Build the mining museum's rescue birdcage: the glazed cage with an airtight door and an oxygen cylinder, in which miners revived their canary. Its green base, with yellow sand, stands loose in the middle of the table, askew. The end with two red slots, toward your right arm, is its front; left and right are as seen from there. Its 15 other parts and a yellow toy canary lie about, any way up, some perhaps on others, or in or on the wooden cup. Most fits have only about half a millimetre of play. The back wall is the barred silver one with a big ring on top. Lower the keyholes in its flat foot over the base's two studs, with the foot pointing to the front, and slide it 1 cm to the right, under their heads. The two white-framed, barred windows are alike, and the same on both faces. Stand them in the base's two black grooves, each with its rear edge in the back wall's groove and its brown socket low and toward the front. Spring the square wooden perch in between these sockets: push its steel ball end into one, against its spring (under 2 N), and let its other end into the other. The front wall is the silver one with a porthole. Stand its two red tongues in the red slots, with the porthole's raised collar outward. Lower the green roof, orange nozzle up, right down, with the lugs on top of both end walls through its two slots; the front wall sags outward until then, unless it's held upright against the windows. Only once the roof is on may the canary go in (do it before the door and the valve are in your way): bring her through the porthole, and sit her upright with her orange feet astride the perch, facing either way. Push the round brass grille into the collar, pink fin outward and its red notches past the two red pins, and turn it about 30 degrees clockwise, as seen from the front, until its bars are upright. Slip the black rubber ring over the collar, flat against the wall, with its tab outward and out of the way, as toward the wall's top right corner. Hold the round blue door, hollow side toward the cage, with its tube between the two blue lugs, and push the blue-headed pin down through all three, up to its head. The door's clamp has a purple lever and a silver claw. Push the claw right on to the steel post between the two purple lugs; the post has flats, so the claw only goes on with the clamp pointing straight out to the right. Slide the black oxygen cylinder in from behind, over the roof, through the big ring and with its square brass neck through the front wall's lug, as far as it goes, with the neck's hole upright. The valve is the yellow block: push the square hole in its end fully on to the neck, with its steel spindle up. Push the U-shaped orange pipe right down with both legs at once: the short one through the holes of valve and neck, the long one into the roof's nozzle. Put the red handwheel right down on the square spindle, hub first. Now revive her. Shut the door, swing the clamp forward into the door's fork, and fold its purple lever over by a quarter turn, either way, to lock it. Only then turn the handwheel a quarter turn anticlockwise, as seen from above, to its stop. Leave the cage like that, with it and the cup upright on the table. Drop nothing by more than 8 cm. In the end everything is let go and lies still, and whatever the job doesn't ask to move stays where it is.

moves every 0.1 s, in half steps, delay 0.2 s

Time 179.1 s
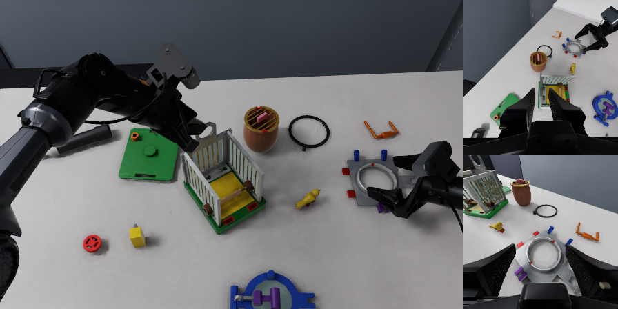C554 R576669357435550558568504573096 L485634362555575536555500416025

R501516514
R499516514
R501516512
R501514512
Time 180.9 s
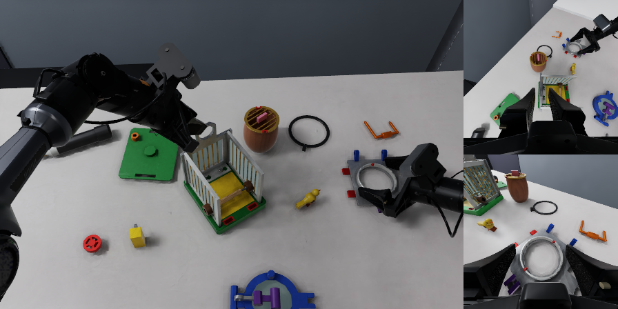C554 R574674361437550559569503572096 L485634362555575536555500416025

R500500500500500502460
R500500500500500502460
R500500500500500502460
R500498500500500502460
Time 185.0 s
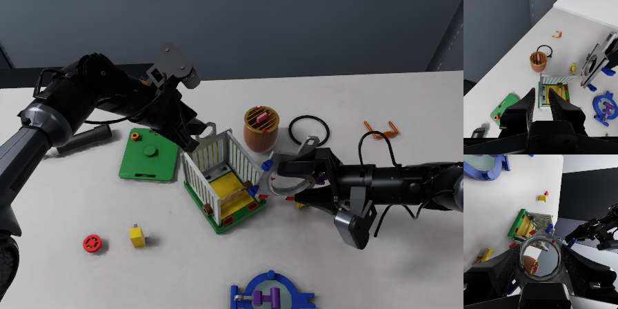C554 R524645338413543525456410503079 L485634362555575536555500416025

R454522478538472481490
R454526478538472481490
R455524480537472485490
R469514487527482490490
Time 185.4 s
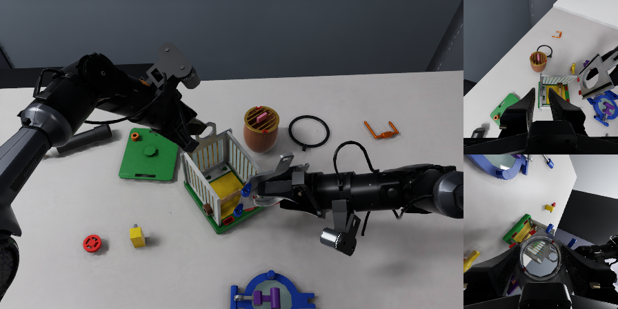C554 R516649334414548519448417478079 L485634362555575536555500416025

R474514496521486492490
R476512500517490493490
R476512502516490495490
R478508502514490495490
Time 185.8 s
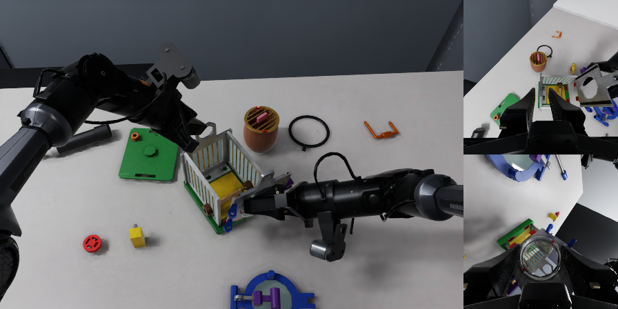C554 R511653331416552516447425461079 L485634362555575536555500416025

R481504507510494499490
R485502511506498500490
R487500513
R487500515
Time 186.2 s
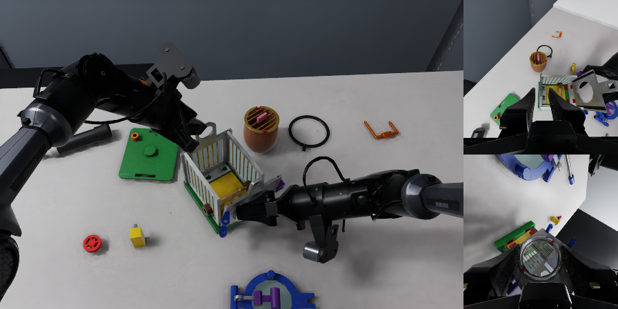C554 R509656331417553514447429454078 L485634362555575536555500416025

R487500513
R489496509
R492492505
R494490504
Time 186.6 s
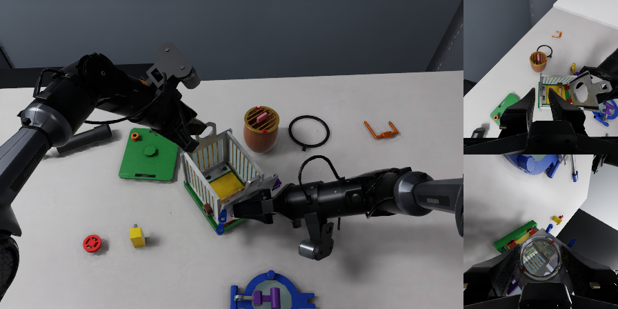C554 R508658333417553515447429454078 L485634362555575536555500416025

R494490502
R494490502
R496492502
R498492502
R498494502
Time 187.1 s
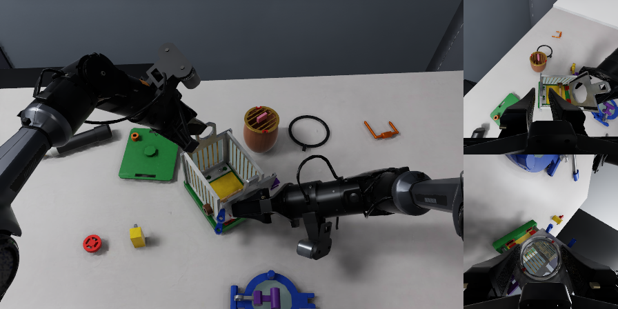C554 R507658334417553515447429454078 L485634362555575536555500416025

R498494500
R500494500
R500496500
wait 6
R500506502500500498490
R500510504
R500510504
R498510502
R498510500
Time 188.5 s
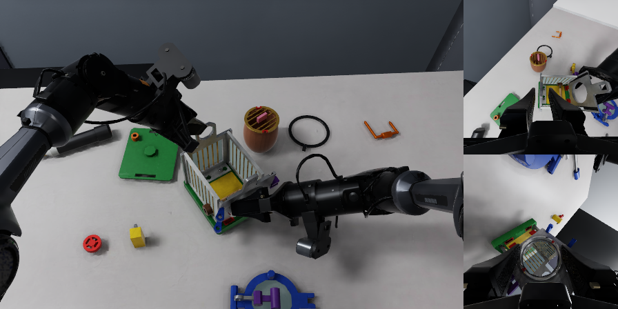C554 R507658334417553516447430453078 L485634362555575536555500416025

R500510500
R500510500
R500512500
R500510500
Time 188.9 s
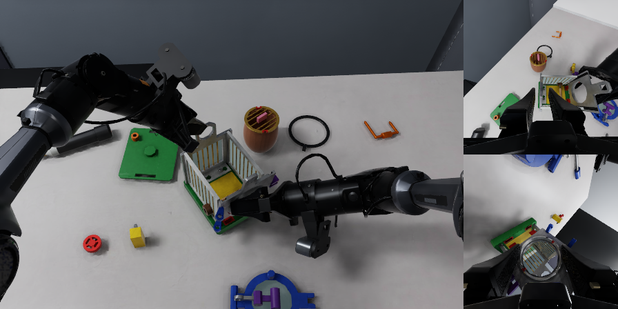C554 R506657334417553516447430452078 L485634362555575536555500416025

R500506500
hold
hold
hold
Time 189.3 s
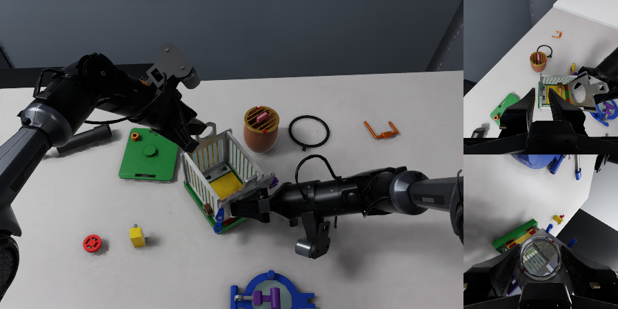C554 R507659334417553515446430453078 L485634362555575536555500416025

hold
R500504498
R498506498
R500508498
R500508498
R502506500500498498490
R502506500
R502506500
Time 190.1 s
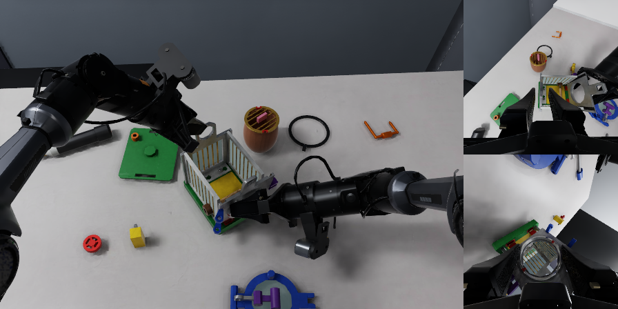C554 R506660334417553515447430453078 L485634362555575536555500416025

R500506498498500498490
R500506498
R500506498
R500508498
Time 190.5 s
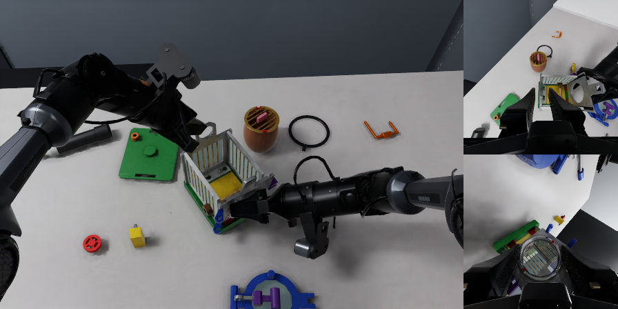C554 R506660335417553515446430453078 L485634362555575536555500416025

R502510498498498498490
R502516498
R502520496498500498490
R504522496
R504526496500500500490
R506528494502502500490
R507528493
R509528493
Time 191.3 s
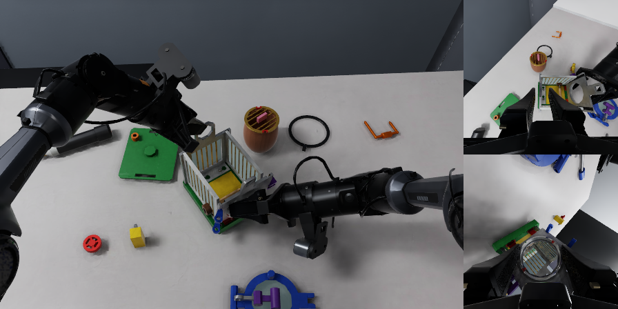C554 R506660335416552516448431451078 L485634362555575536555500416025

R508526495
R508526495494502496490
R508526495494502496490
R508526495494502496490
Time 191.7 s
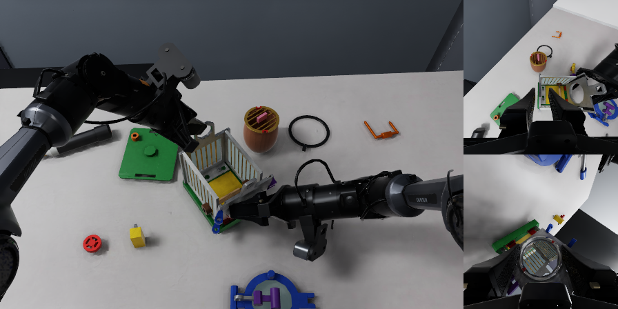C554 R506660335415550517449431449078 L485634362555575536555500416025

R506526494494502496490
R506526494494502496490
R508526495492502495490
R506520494492502495490
R504516496493502493490
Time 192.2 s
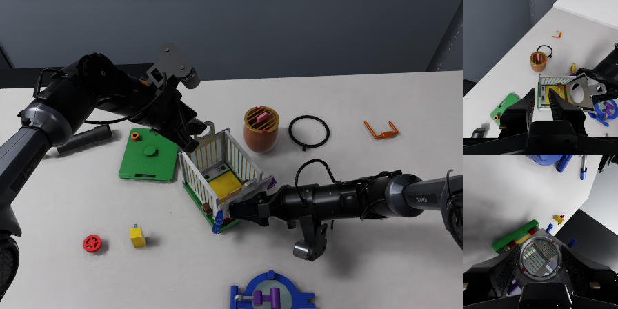C554 R506660335415550517449431449078 L485634362555575536555500416025

R502508496491500493490
R498502498491500493490
R500498498493500493490
R502494498494500494490
R502494498496500496490
R502492496
